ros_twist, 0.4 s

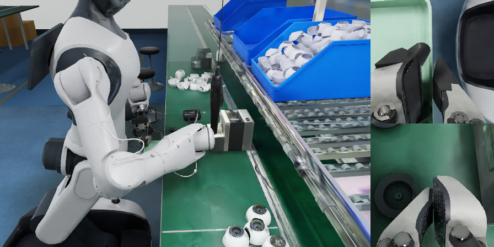R 357 -13 49, 9 84 -53, 99 -3 11, 0. L 127 44 0, 12 -64 -76, -99 0 -16, 2. Camera 252 -1045 680, 4 88 -47, 100 -5 0

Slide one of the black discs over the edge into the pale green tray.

right_twist: {linear: {x: 0.000, y: -0.002, z: 0.002}, angular: {x: 0.00, y: 0.00, z: 0.00}}
right_gripper: {position: 0.000}
left_twist: {linear: {x: 0.004, y: -0.059, z: 0.000}, angular: {x: 0.00, y: 0.00, z: 0.00}}
left_gripper: {position: 0.000}
